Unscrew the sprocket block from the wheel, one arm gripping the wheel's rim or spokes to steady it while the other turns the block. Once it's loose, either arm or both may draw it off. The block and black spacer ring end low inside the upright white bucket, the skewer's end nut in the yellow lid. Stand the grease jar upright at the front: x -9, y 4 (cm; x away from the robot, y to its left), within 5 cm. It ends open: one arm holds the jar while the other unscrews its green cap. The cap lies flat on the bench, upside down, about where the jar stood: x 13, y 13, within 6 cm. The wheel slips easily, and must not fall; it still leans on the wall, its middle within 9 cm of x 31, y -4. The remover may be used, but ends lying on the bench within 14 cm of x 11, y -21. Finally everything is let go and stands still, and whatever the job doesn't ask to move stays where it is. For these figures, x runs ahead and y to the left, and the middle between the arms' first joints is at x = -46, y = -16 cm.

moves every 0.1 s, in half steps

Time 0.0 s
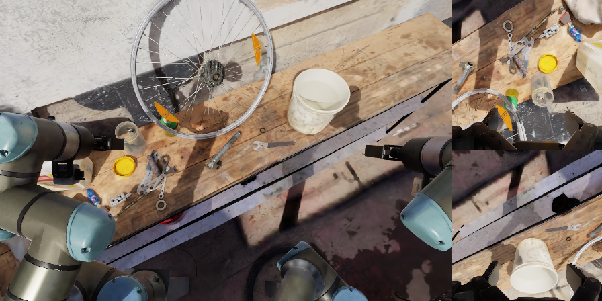C565 R607648319500587549400498504088 L424652321500590544400499501087

R488514516497498500500 L494512494499494499500
R475530531493496499500 L487526487494490497500
R453556557489492497500 L476548476491480494500
R442570572486490497500 L470560471489476495500
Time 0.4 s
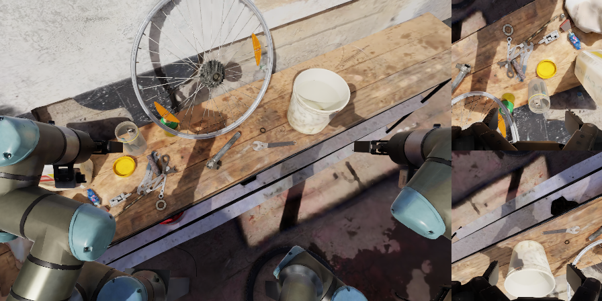C565 R602654325499589545400499501088 L421658319498591541400501493087

R429584587483488497500 L464578462487468493500
R428588592482488496500 L460586458484464493500
R425592594482486496460 L454594453481460490460
R425588594482486496460 L454594453481460490460
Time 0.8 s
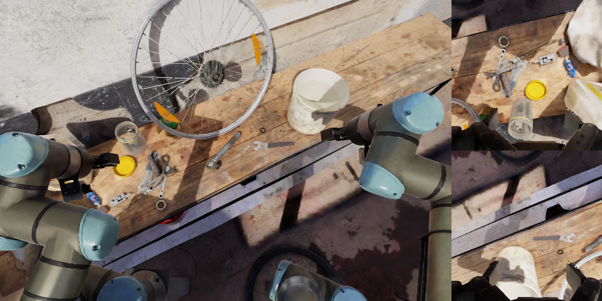C565 R588670342498594534400500492079 L414673311495595531404504471080

R425588594482486496460 L454596453483460489460
R425588594482488496467 L455598454483460492460
R425590594482488496483 L454596455483460492471
R425590594482488496490 L454596455483460492481
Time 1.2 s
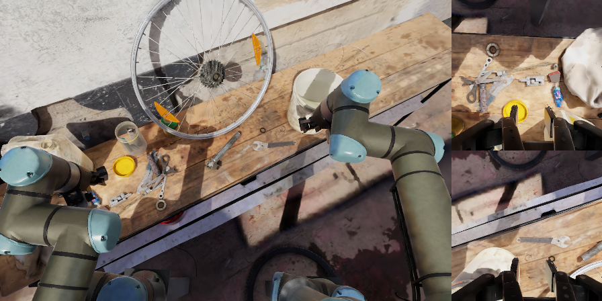C565 R575686358498597523401501484038 L406690303494598519415505448034

R425590594482486496500 L455598457484462490490
R426588596482486496500 L458600457484464490500
R426592596482486496500 L461602460484466490500
R428594592482488496500 L464602462486468492500
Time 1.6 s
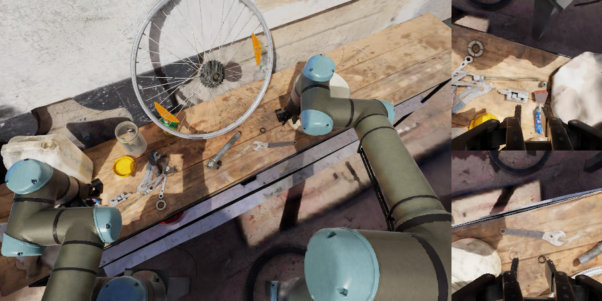C565 R562702375499599511403501476038 L398708295497600508429504430028

R432604584483488497500 L468604467487470493500
R436610580483490497500 L471606469489474495500
R449618564487490499500 L480600478490480496500
R457620553489492497500 L486592483493486496500
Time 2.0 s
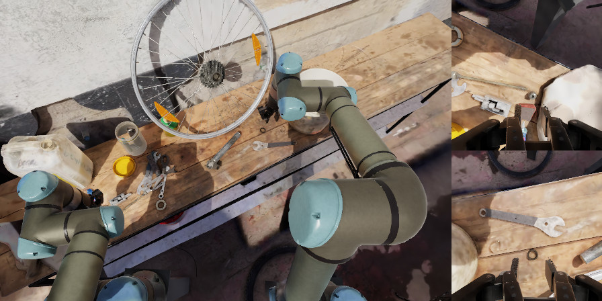C565 R551722389499600502405500469038 L393726291499600501440501420028

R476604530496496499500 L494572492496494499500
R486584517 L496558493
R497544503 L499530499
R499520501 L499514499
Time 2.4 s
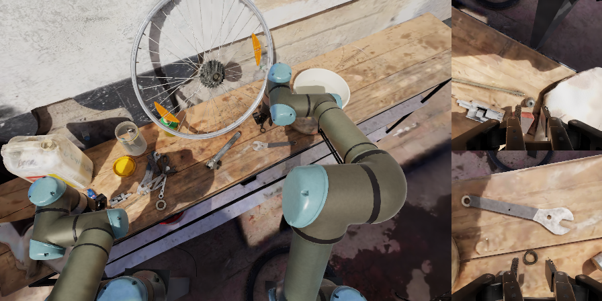C565 R548735392500600501405500468038 L393735290500600500442500419028

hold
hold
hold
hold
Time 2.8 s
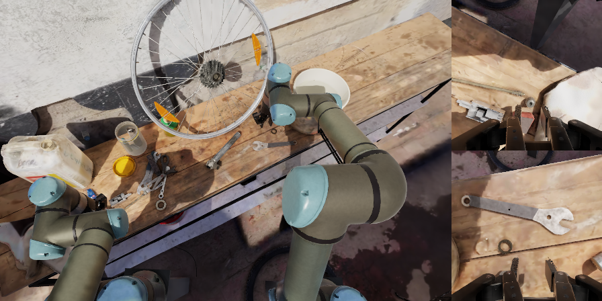C565 R548735392500600501405500468038 L393735290500600500442500419028

hold
hold
hold
hold
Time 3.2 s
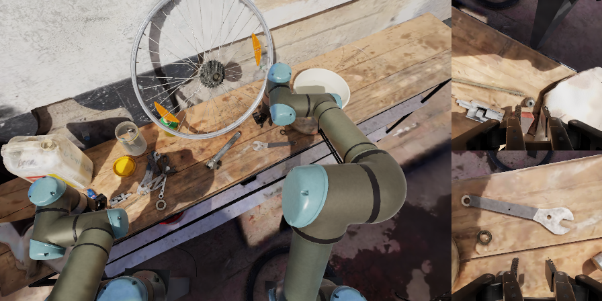C565 R548735392500600501405500468038 L393735290500600500442500419028

hold
R517504497506514500500 L499518501500508500500
R535506495511528500500 L500538503500518500500
R568510490524554501500 L499554501499520499500
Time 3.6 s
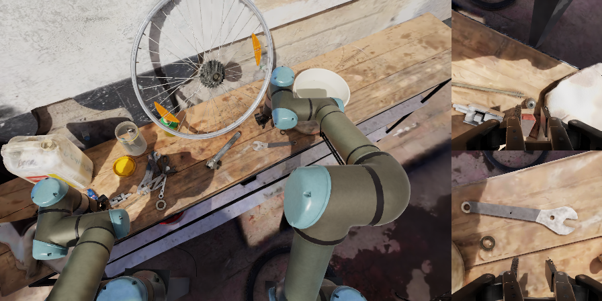C565 R552737391500600505402501479038 L392739290500600500437500423028

R588508490533570501500 L500554500499516499500
R596520490535578501500 L500542500499508499500
R592530494534572499500 L503530500
R561546503521546501500 L501518501
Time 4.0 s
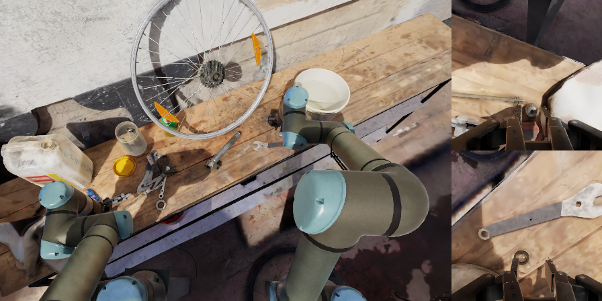C565 R568741390507597524403501523038 L392746290500600499433500426028

R536552509511524500500 L501514499
R510542510 L501508499501500499472
R506524506 L501502499501500499472
R501506501500500500463 L501500501500500500472
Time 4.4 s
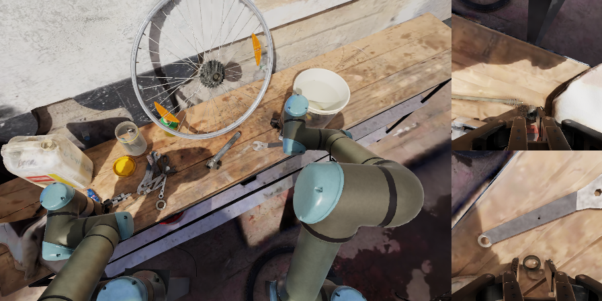C565 R571747391508596526404500530038 L392748290500600500433500426016

R501504501500500500463 L501500501500500500485
R501500501500500500463 L500474503500500500485
R500500500500500500480 L500448500500500500485
R499476499500498500500 L502410518501480499490
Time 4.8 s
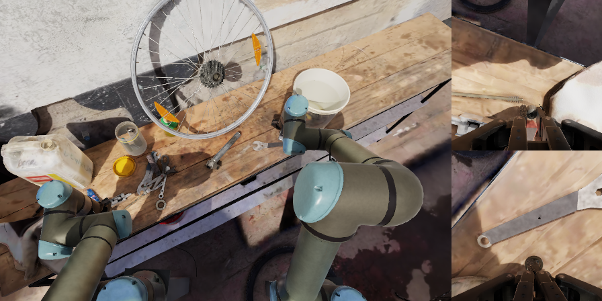C565 R571748391508596526404500530001 L392742290500600499433500425016

R497452497500494500500 L505396535503462497490
R494408494500490500500 L511422569504428493490
R491382494500486500500 L514462586504410490490
R490354490500484500500 L516500599503392489490
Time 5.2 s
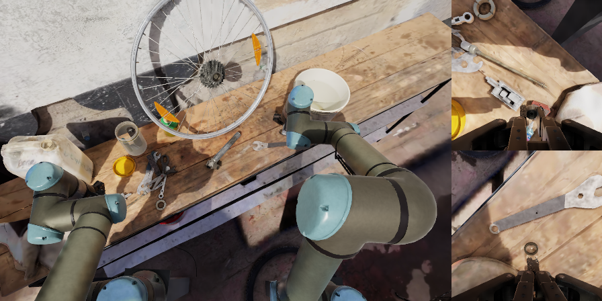C565 R570732390507596526403501524001 L394731301504600502472503404016

R489344492500482500500 L514506600503392489490
R487338490499482501500 L516512599503392489490
R489338492499482501500 L514510600503394489490
R499340496497478500500 L514510600503394489490
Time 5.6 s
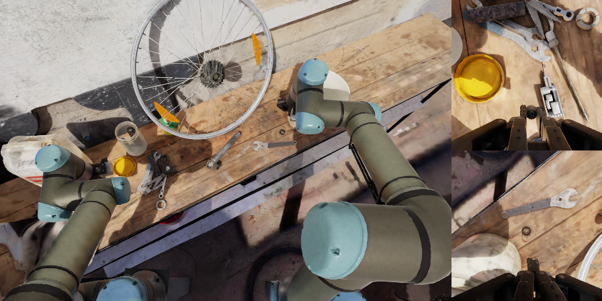C565 R568704389503597525401500512001 L396733319507599508538505408016

R509342503499474499500 L514510600503394489490
R544376532497464500500 L513512596503396489490
R574408555497456500500 L513510593503398489490
R604468579497454500500 L510508576503418491490
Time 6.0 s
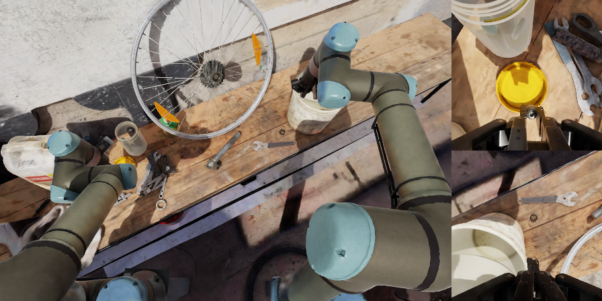C565 R576683395498597523401501490001 L398735336507599514586501449016

R609504583497456500500 L509506562503436494490
R607536582496462501500 L505502532500468497490
R602536576494464500500 L502500516501486499490
R579532560497472500500
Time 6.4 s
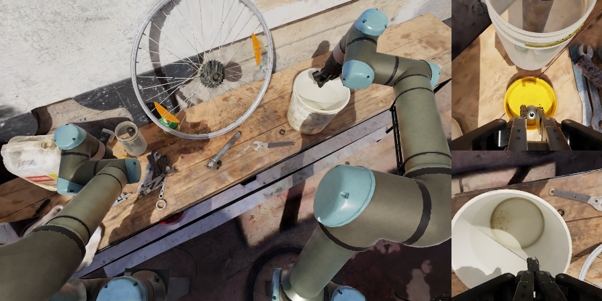C565 R595688409493598520406500466001 L399735342505599516595500469016

R563524547499478499500
R531512522500490500500
R516504510
hold
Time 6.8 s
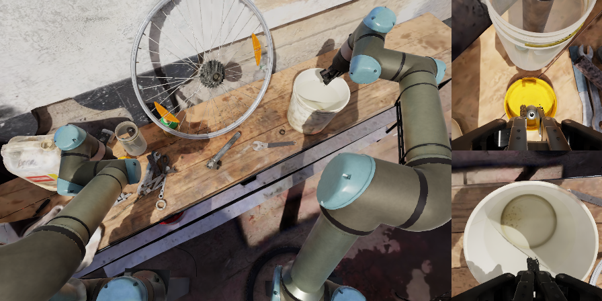C565 R601690414492598519408500460001 L399735342506598517595500469016

hold
hold
R484496488499508501537 L501522501
R468494472499514501537 L501544501
R440488447497528500536 L503562503
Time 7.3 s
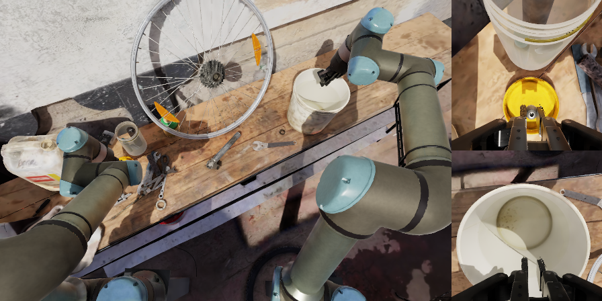C565 R597690411492598518406499466021 L399740342506598517595500469016

R425484433497536500523 L503562506
R405480419496546499510 L503540506497500500517
R400480414496550499500 L503518503497500500517
R395484410496552499500 L501500501500500500517
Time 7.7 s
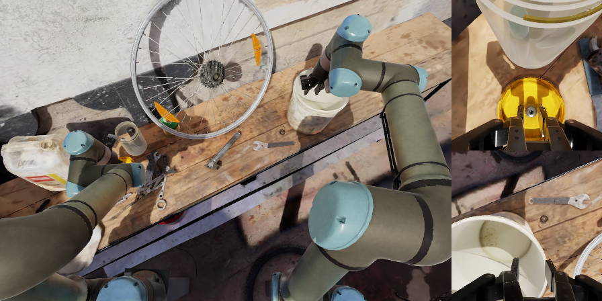C565 R581687396498599517400499493037 L399746343506599516595500468027

R397490408494554500500 L500500500500500500510
R410530424494554500500 L499474496
R423568439494554500500 L497450492
R463612475497542500500 L523416500510496498500
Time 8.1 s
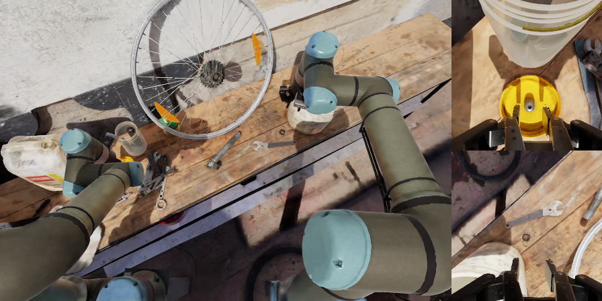C565 R566693383503599513403499526037 L399740342506599516595500469032

R492626500497528500500 L550404506518492495500
R516640521499518499500 L598424523532488492500
R520640525499518499500 L624454536539486491500
R520632525500516500500 L641486550545484491540
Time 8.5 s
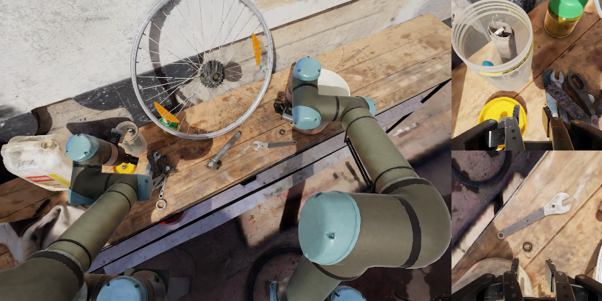C565 R567717386505599512408500539037 L416729346508593536597501476032

R519626524499516501500 L635492556547482489540
R514600517497512500500 L610508559545482491540
R512580514497510500500 L589520558541484492540
R507540507 L563532561538484495531
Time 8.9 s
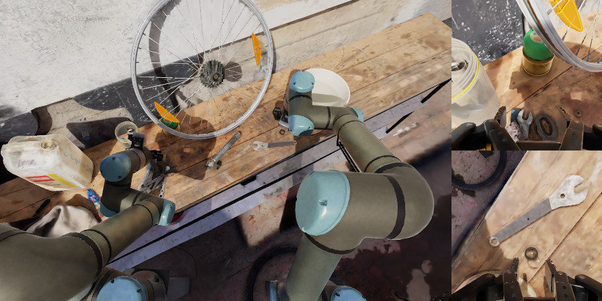C565 R570734389505599510411500545037 L436729357508579561599501486075

R504518504 L556536563537486494519
L540540559532488495507
L530538552528490497500
L515524531517494500500
